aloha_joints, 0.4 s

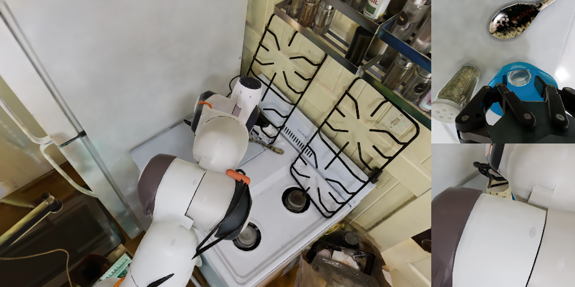R joints 6 35 16 -99 -4 125 -143, 589 239 57, -16 5 -99, -26 -97 0, 54. Camera 94 -134 1108, 39 34 -85, 67 -74 1
[0.101, 0.613, 0.286, -1.735, -0.068, 2.186, -2.500, 0.62]

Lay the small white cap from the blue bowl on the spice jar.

[0.106, 0.633, 0.281, -1.715, -0.072, 2.185, -2.492, 0.63]
